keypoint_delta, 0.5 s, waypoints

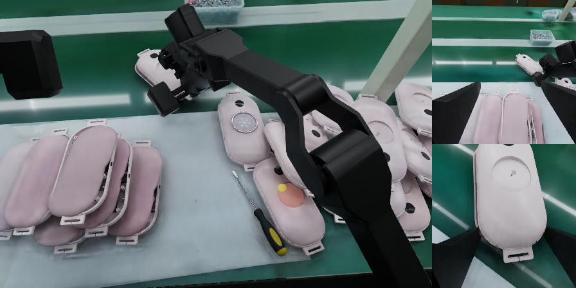R -76 537 469, -32 85 43, 79 -1 61, 86. L -256 257 268, -4 63 78, 100 -2 7, 86. Camera 536, -1 85 52, 100 1 0

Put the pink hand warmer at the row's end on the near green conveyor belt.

R517457475497501496503501503 L500500500500500500500500500
